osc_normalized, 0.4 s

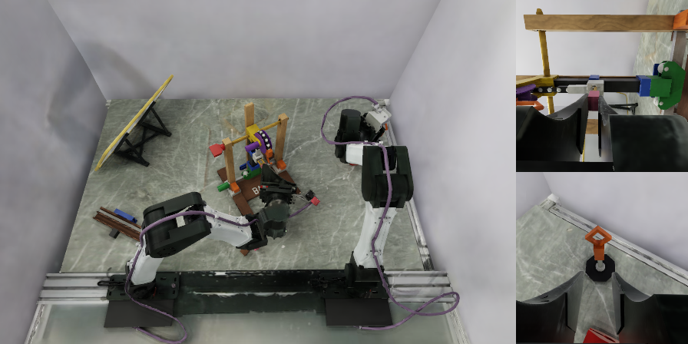R 492 -435 92, 53 -81 -26, -84 -54 0, 35. L 296 -52 180, 99 -10 -1, -1 1 -100, 12. Camera -180 -11 963, 51 -2 -86, -1 -100 1

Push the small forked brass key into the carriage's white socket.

[0.000, 0.000, 0.000, 0.000, 0.000, 0.000, 0.17, 0.000, -0.002, -0.001, 0.000, 0.000, 0.000, 1.00]
